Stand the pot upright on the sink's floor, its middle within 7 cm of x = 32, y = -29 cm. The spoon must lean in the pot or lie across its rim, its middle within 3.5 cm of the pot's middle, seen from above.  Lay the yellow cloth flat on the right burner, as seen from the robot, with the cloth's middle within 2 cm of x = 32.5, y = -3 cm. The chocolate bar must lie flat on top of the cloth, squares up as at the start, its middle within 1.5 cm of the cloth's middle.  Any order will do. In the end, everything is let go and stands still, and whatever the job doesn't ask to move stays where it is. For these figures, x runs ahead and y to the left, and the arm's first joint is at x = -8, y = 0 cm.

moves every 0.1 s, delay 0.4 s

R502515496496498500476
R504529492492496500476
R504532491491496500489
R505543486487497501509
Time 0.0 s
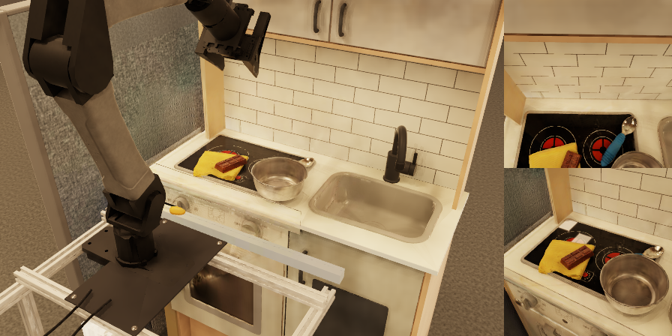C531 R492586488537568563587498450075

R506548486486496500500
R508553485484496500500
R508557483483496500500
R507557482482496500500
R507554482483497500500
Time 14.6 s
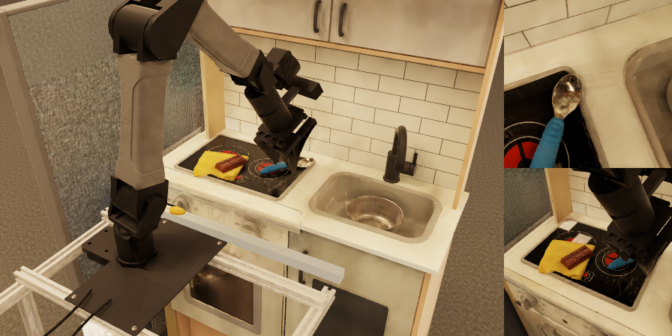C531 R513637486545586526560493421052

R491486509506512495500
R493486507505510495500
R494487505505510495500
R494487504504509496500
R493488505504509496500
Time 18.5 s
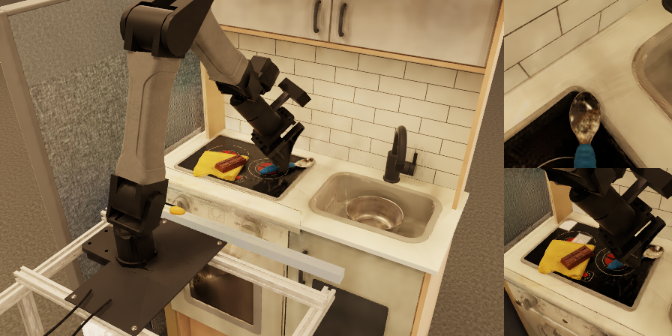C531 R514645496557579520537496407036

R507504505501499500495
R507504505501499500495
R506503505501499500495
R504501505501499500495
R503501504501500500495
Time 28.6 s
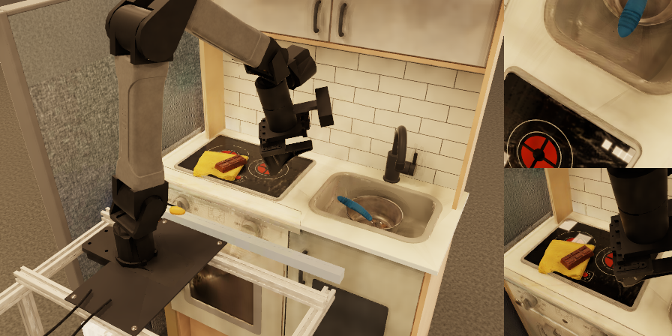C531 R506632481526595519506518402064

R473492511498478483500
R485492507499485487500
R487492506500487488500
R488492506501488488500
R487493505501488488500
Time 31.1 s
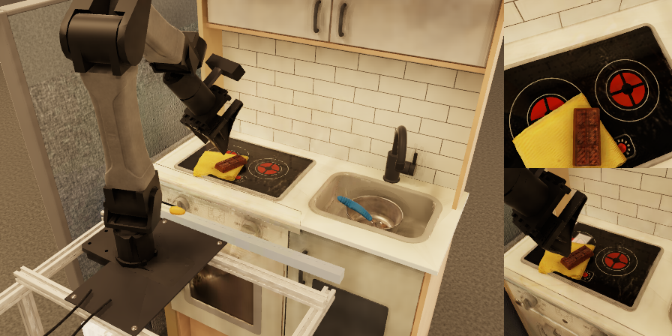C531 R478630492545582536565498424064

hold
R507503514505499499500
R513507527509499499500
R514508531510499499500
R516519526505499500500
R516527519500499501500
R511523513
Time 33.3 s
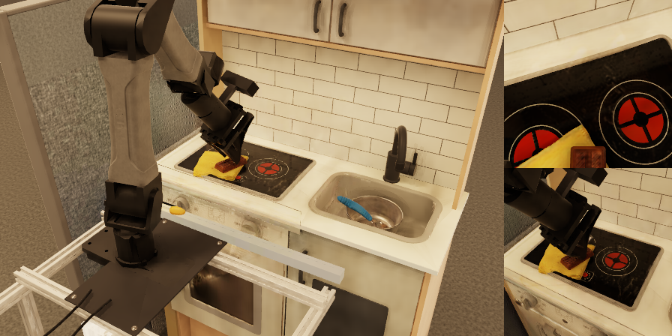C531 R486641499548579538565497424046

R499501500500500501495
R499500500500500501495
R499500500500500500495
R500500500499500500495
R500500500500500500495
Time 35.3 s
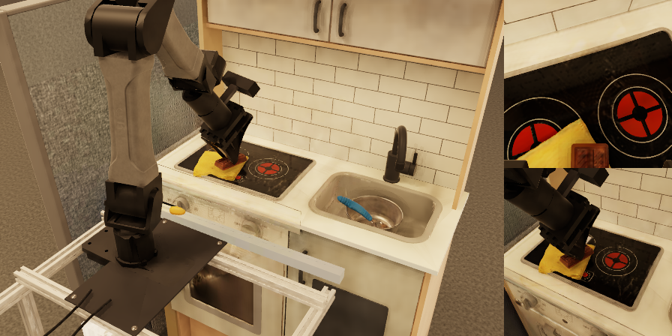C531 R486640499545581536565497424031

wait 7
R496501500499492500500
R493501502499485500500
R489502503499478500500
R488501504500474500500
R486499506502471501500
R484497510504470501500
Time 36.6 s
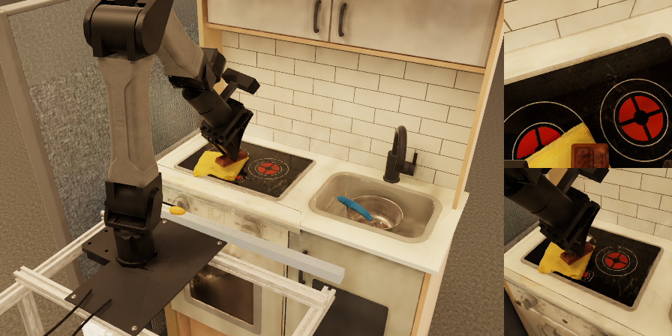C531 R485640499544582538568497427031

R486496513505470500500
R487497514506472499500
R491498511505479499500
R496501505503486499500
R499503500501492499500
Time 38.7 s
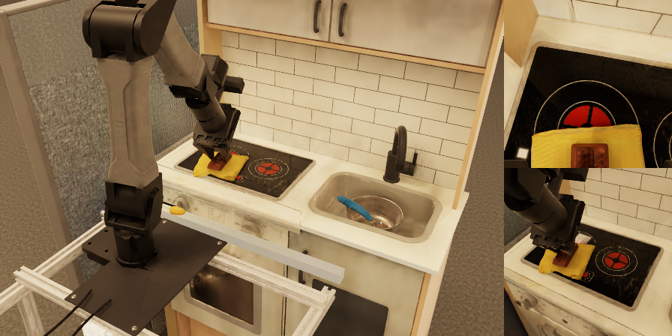C531 R480643500521582554594498467031

R500501500500500500517
R500500500500500500511
hold
hold
hold
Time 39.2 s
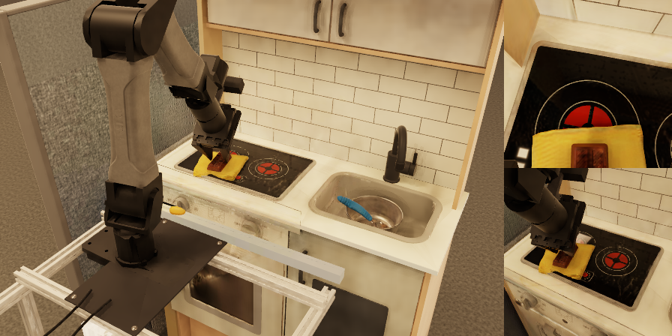C531 R480643500520581555594499467050

hold
R500504499
R500507499
R500511500
R500512500
R514509498
R526509492500500500500
R538509487499501499500
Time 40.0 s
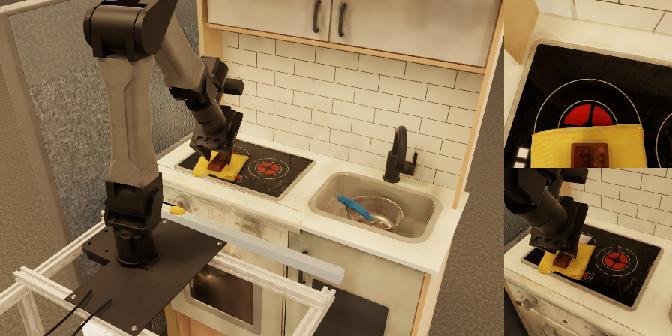C531 R480645500520581555594499467047

R544509485499500499500
R528509487497499499500
R528509487497498500500
R530509487496498500500
R533509487497499500500
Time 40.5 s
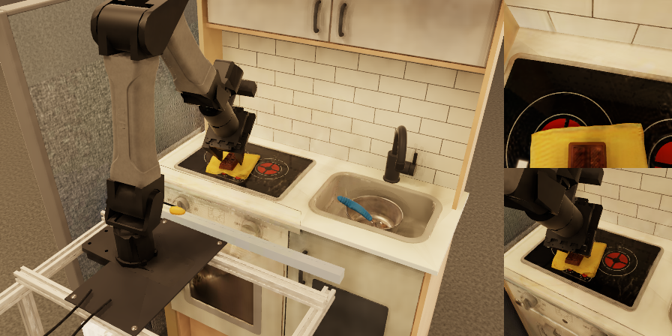C531 R490645500522577560594500465047

R532509486496500500500
R522510488496499501500
R517510489496498501500
R510499490495499501500
R504488490495500501500
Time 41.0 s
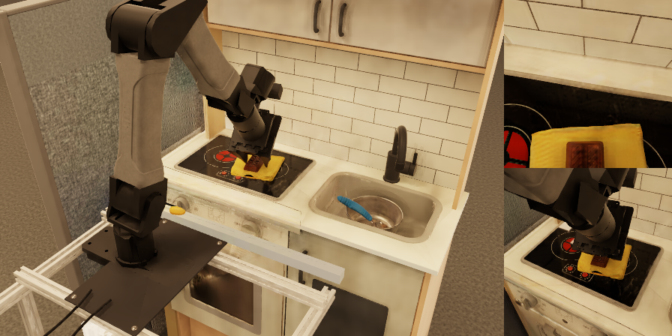C531 R504645498523575562594500465047

R496472481492502502513
R491456471490503503513
R487443460489505503506
R486439455488507503500
R488459463490506502500
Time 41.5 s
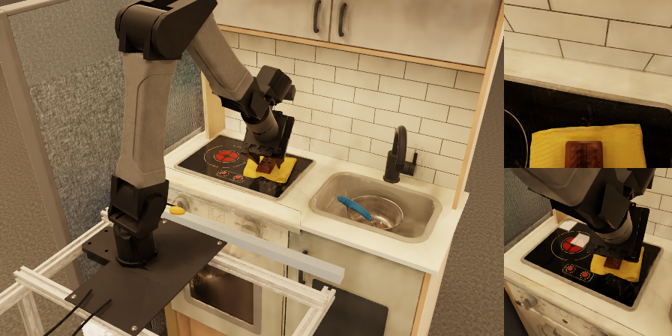C531 R507644495521577561594500467054

R490482473491504503500
R493498482492503503500
R497500488494502503500
R500497493496502501500
R502495496498502500500
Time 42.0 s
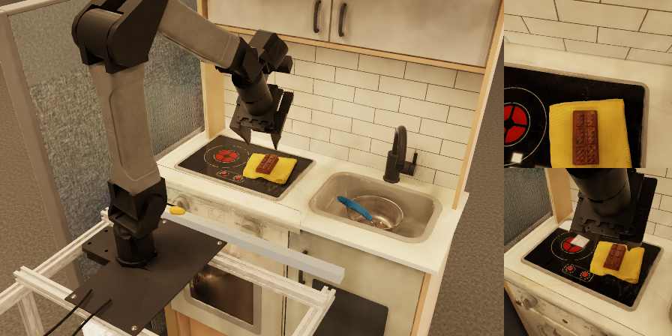C531 R503626485522581554593499463059

R504494498
R504495500
R503496501
R501497501
R500498501
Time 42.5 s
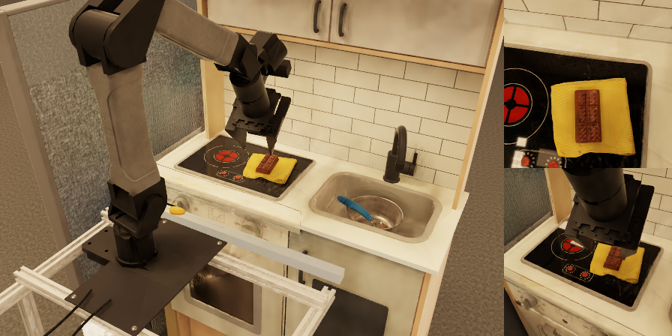C531 R502627482520585549593500462059

hold
hold
hold
R500498501
hold
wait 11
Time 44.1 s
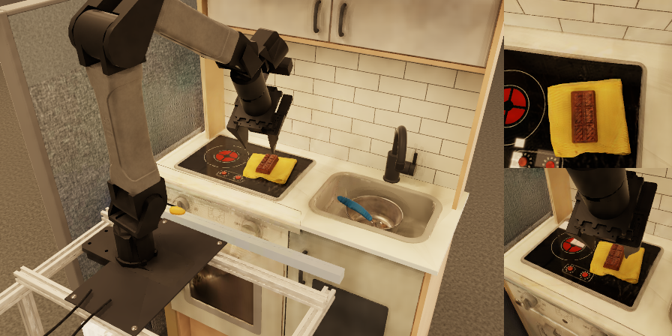C531 R502626482521585549592499462059

hold
hold
hold
hold
hold
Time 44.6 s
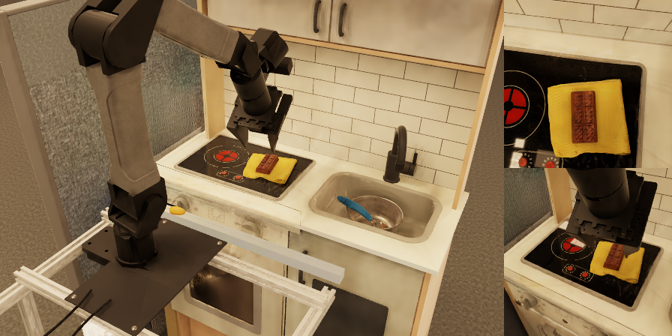C531 R502626482521585549592499462059

done
